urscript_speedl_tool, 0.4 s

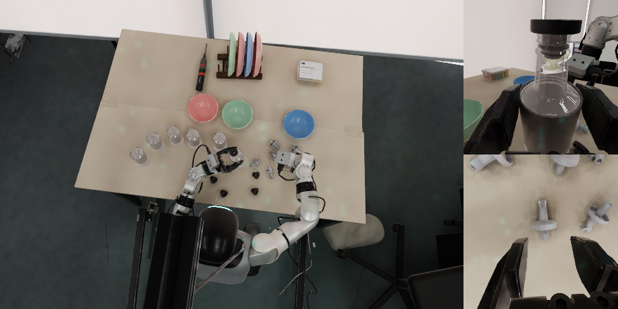R 251 1302 354, -4 98 18, 31 -16 94, 42. L 22 1210 367, 91 -19 38, 38 -2 -92, 53. Camera 1367, 0 96 29, 100 0 0

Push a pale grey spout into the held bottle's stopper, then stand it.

speedl(in_tool([-0.002, -0.003, 0.024, 0.09, -0.11, -0.04]), a=5) # right
rq_move(123) # right
speedl(in_tool([0.000, -0.001, 0.000, 0.00, 0.00, 0.00]), a=5) # left
rq_move(124) # left
